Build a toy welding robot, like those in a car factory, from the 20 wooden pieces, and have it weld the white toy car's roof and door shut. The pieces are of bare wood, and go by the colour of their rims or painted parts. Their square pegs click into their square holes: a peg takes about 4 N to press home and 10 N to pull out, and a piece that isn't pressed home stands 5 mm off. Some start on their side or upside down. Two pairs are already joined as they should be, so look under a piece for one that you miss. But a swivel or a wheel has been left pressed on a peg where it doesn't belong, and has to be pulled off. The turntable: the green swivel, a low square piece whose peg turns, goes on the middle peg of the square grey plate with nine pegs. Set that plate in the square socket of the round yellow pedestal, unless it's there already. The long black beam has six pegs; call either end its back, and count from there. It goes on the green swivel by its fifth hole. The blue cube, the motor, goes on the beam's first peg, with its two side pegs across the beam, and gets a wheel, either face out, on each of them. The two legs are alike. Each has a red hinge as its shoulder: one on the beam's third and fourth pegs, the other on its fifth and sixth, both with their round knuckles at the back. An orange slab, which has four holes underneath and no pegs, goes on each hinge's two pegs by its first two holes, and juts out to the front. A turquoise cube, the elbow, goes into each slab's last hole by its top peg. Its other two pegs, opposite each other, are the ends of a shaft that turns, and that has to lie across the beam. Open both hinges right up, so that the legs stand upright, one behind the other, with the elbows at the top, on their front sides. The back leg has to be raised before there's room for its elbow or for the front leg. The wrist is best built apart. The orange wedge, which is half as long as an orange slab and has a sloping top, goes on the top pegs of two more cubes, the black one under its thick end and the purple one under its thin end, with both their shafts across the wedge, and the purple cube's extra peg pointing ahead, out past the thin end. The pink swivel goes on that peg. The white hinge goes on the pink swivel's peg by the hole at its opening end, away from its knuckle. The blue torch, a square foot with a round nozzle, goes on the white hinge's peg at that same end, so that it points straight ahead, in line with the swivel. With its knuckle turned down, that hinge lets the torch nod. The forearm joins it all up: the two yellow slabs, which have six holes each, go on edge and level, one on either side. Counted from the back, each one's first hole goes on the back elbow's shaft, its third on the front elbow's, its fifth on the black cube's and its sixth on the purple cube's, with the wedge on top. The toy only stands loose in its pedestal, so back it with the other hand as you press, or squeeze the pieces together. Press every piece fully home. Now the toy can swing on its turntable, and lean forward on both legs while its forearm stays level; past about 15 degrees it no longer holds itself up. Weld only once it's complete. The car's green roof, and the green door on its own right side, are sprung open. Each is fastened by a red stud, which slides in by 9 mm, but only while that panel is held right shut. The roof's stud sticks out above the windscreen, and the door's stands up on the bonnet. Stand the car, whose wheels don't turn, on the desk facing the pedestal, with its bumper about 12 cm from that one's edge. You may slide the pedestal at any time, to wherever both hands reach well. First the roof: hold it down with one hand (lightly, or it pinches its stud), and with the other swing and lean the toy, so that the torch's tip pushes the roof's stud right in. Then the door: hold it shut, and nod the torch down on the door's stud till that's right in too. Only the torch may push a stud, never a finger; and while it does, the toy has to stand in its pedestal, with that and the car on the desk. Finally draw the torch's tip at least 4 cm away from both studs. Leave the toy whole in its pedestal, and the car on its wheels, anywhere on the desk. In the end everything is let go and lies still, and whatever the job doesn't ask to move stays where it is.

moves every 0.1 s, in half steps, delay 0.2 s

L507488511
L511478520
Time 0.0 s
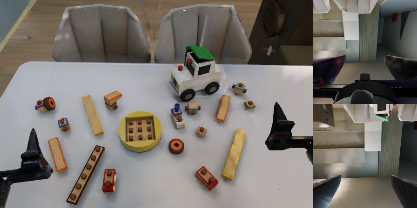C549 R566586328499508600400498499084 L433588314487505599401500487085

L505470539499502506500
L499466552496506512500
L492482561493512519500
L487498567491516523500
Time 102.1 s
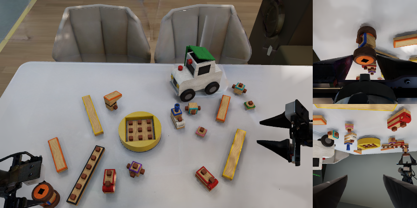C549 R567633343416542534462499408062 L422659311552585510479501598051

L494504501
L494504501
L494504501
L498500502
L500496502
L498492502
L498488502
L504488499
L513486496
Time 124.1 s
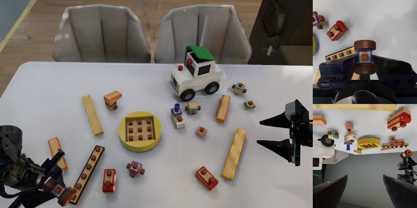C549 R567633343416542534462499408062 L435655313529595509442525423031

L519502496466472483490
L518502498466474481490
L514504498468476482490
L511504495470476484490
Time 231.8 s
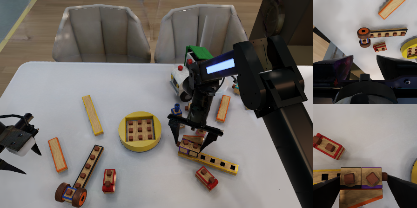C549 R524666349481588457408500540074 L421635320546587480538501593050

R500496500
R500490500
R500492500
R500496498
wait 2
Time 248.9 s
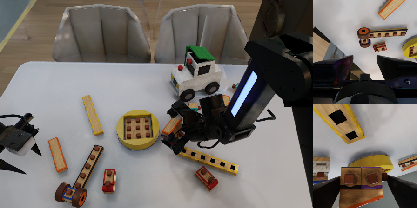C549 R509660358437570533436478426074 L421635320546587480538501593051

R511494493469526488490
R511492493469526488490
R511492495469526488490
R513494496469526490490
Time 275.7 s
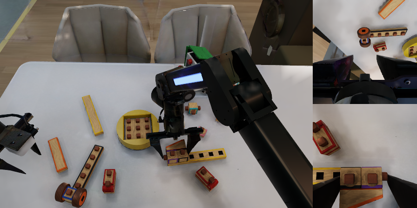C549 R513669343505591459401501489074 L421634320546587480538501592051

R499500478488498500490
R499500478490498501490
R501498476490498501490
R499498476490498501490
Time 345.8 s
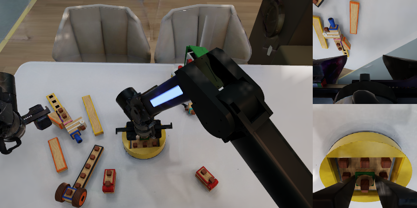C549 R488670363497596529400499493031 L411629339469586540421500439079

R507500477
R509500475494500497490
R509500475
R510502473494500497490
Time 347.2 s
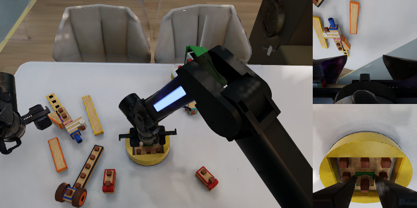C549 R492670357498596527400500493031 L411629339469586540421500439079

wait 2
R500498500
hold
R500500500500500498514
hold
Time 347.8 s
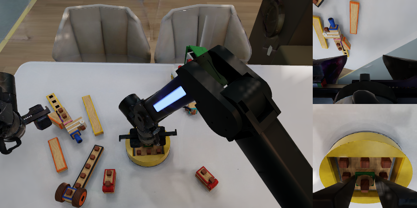C549 R492670356498596527400500493031 L411629339469586540421500439079

hold
R498498514506502503492
R498498514506502503492
R500498514506502503495
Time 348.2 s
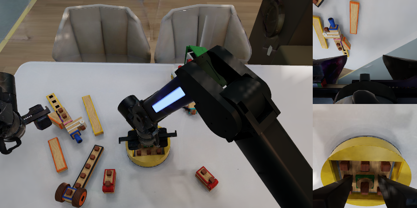C549 R492670355500597524400502492041 L411629339469586540421500439079

R501498510
R501498506
R501498504
R502484498
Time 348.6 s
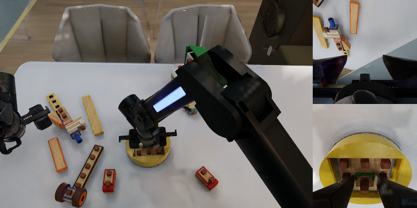C549 R492670356498597526400500493035 L411629339469586540421500439079

R501470494
R510458499504500501500
R520456503508502499500
R536468515516502500500
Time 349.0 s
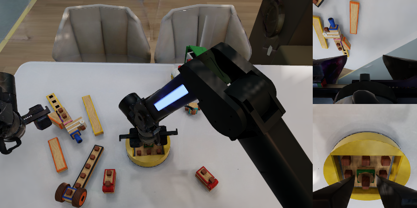C549 R493667355499596527400500493035 L411629339469586540421500439079

R547478528524502501500
R549488539528502502500
R545490542530500502500
R543492544530500504514
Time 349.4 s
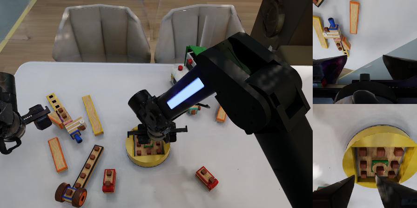C549 R500662357500593536400501495035 L411629339469586540421500439079

R543492544530500504514
R542494546530500504518
R540494546530500502512
R540496546530500502517
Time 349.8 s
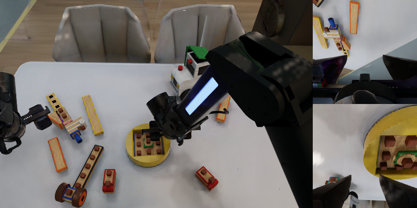C549 R510663364499586551400501496050 L411629339469586540421500439079

R541502544528500502512
R543506544528500502517
R541506544530498502512
R542508546530498502509
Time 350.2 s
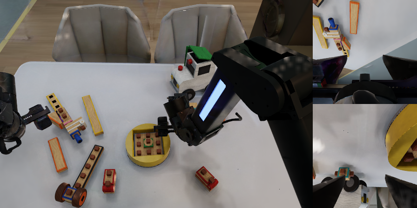C549 R518663371499577564400501498069 L411629339469586540421500439079

R540506548530498502500
R536506549530498504500
R530508546528498504500
R516502534520498503500
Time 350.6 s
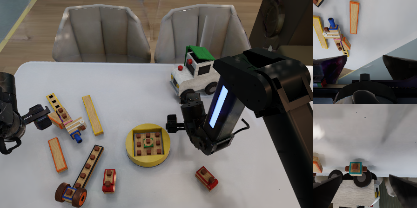C549 R527665379500565576400501499083 L411629339469586540421500439079

R506502529516496502500
R502504529514496502500
R507508525510496501500
R503506521508498501500
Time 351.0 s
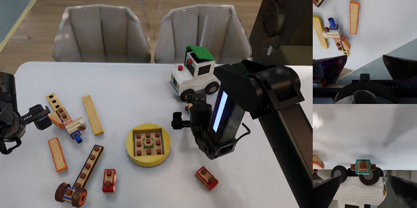C549 R532667386500554584400500500083 L411629339469586540421500439079

R498502512506496503500
R497504508
R496504512
R494506513
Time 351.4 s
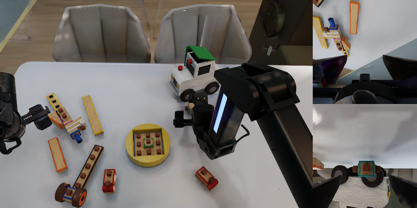C549 R534669390499550587400499500083 L411629339469586540421500439079

R494510513
R495512509
R496508503
R496504499
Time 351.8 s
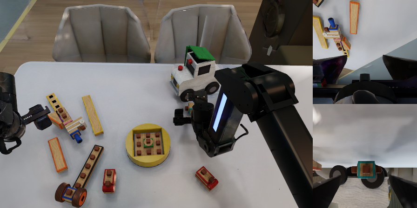C549 R534670392499549587400499499083 L411629339469586540421500439079

R496504499
R496504499
R496504499
R496502499
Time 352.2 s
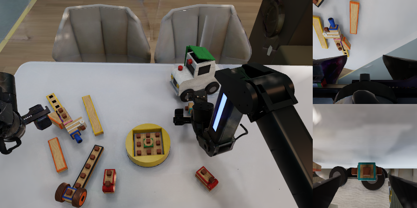C549 R534670393499549587400499499083 L411629339469586540421500439079

hold
hold
hold
R499502508
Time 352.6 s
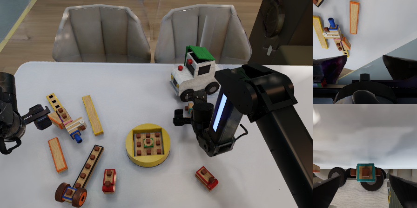C549 R534671393498550587400499498083 L411629339469586540421500439079

R498506514
R500510514
R501512510
R501508506
R501506506
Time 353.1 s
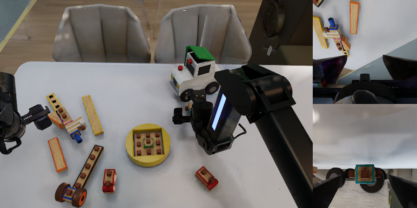C549 R533671395498549587400498498083 L411629339469586540421500439079

R501508510
R499510510
R499508504500500500460
R500504500500500500460
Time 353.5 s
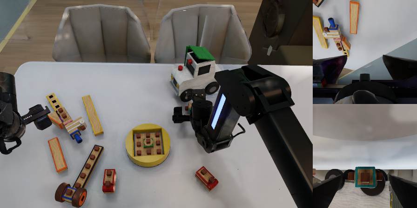C549 R533672397498549587400498498083 L411629339469586540421500439079

R500500500500500500460
R500498500500500500460
R500500500500500500460
R500498500500500500460
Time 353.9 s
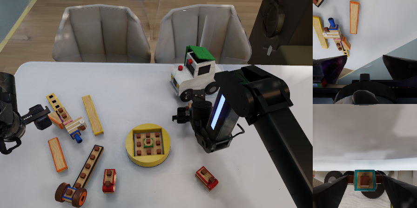C549 R533673397498549587400499498057 L411629339469586540421500439079

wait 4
R500482500
R500466498
R489454488497504504490
R479454475493508507490
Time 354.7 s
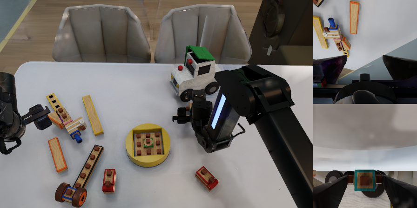C549 R533673397498550587400499498057 L411629339469586540421500439079

R471464462484514514490
R469472458477522521490
R470478450474526525490
R467482443472528525490
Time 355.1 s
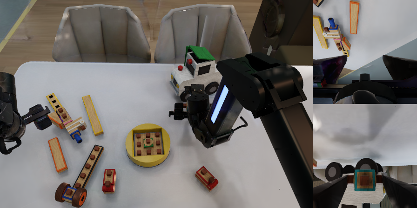C549 R529664392499555583400493503057 L411629339469586540421500439079

R470486441471528524490
R471488446471528524490
R473490442471528524490
R470490439471528522490
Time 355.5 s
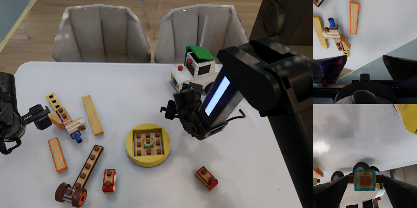C549 R522659382501569572404480520057 L411629339469586540421500439079

R466488441471528524490
R465490443471528524490
R465490443472528525490
R464490441472526525490
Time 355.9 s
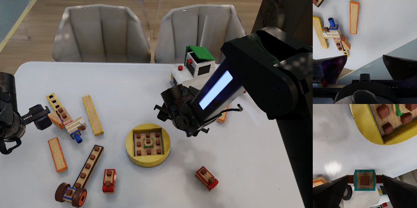C549 R516657371500581558412472539057 L411629339469586540421500439079

R464492441471526524490
R464490441471528524490
R464492441471528522490
R463494443471526522490
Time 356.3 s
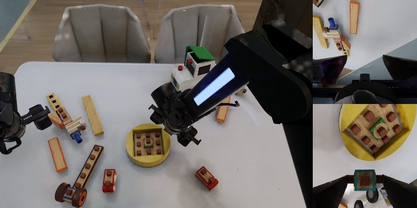C549 R509656360495590543425468558057 L411629339469586540421500439079

R464496441471526522490
R462496438471526522490
R462496440471526522490
R464498441471528522490
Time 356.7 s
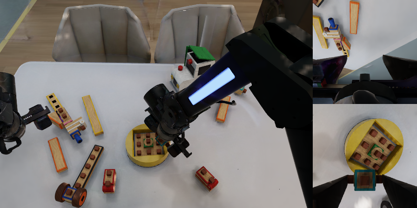C549 R502655349486595528440470574057 L411629339469586540421500439079

R464504439471528522490
R462506436471526522490
R462510440471526522490
R463512445471526522490
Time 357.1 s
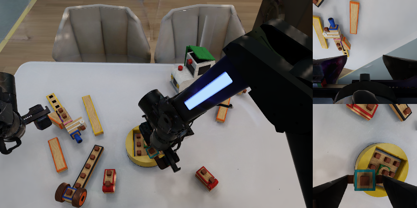C549 R495655340476596515455475586057 L411629339469586540421500439079

R463522447471526522490
R465534445469526522490
R470540454471526522490
R476540465473524521490
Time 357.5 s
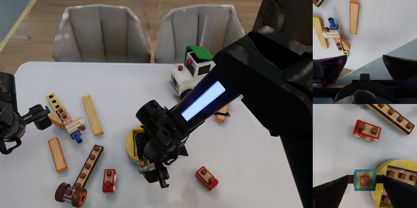C549 R488658329463593503472486595057 L411629339469586540421500439079

R485526480482516512490
R491526491491508505490
R497530494496504501490
R499532492
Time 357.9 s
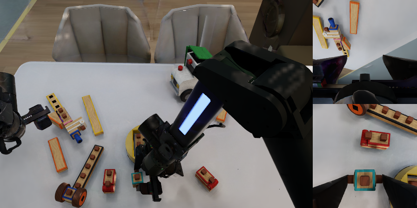C549 R483665322451587495486498599057 L411629339469586540421500439079

R499522494
R499518496
R499516496
R501518496
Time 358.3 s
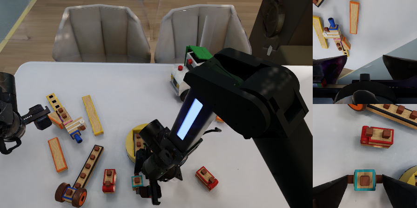C549 R483670322450587495487499599057 L411629339469586540421500439079

R501518496
R501518496
R501518496
R503512496
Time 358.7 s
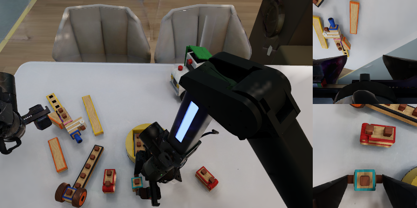C549 R483672322450587495487498599057 L411629339469586540421500439079

R503506496
R505506495
R505506495
R505506495
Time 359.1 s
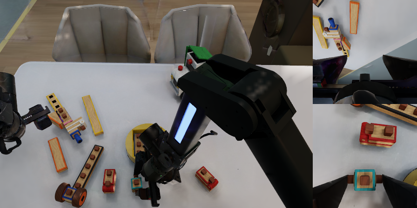C549 R482673322450586495487498599057 L411629339469586540421500439079

R505506495
R505506495
R504506497
R503504496
R503504496
R504504497
R503504496
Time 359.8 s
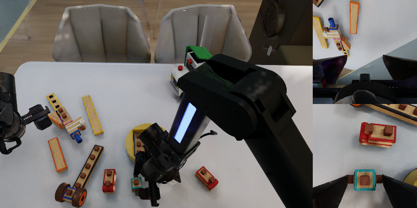C549 R482673322450586494487499599057 L411629339469586540421500439079

R503504496
R503504496
R503504496
R503504496
R503504496
R503504496500500498521 L503514504496500497500
R503504496500500498521 L505528509494502497500
R503502496500500498517 L510538515489504492500
R495490507 L515540524487506490500
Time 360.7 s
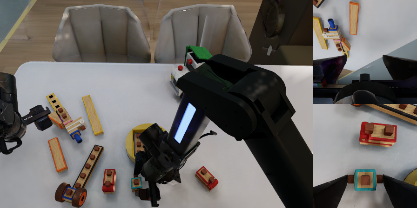C549 R482674322450586494487499599060 L411630339469587539421500439079

R495490509 L519542527483508488500
R495492509 L521544525482508485500
R505480509 L519544521482508485490
R515466506 L520546517482508485490
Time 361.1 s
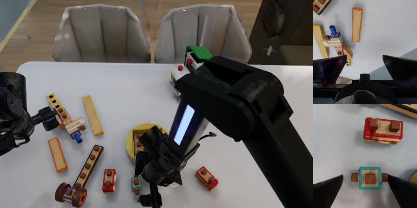C549 R483675320452587493487500599077 L413639344476592531419499441079

R535458509 L517546512482508487488
R553458509 L515544508483508490493
R554464507 L511534506485508490500
R556468507 L510532503487506490493
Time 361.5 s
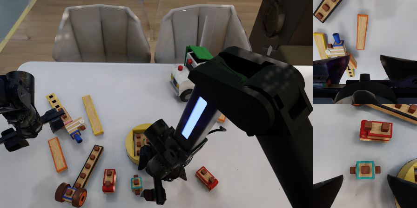C549 R486669322451587495489499599077 L415646347484596523417499444067

R559468508 L508534501487506490494
R567468513 L508538499485506490500
R540480505 L506524499491504495500
R542482504 L504524497491504495500
